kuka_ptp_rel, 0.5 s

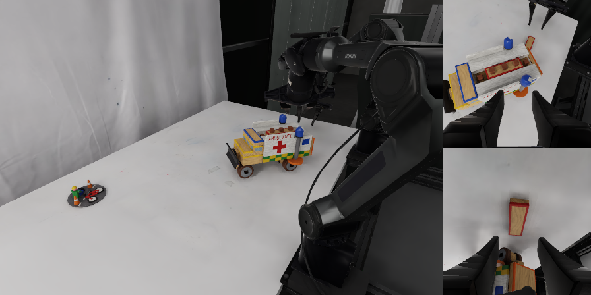R joints -21 96 -49 26 66 44, 236 -297 89, -4 47 -88, -99 -16 -4, 46. L joints -40 66 -53 -30 46 34, 175 33 253, 23 -64 -73, -90 -43 10, 35. Camera -47 715 497, 50 -73 -47, -83 -56 0

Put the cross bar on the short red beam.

R: PTP_REL {A1 0.30, A2 2.73, A3 1.40, A4 1.13, A5 -2.76, A6 -1.09}
R: GRIP(45.4)
L: GRIP(35.7)
